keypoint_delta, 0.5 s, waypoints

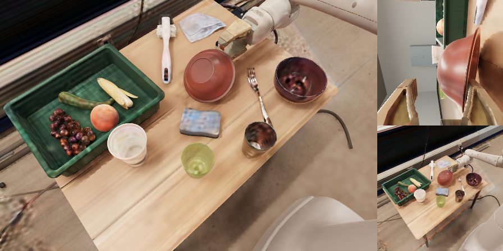R 89 504 486, -73 12 -67, 9 99 7, 88. Camera 618, -1 89 45, 100 1 0

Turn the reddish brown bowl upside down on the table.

R525530523496501497506521507
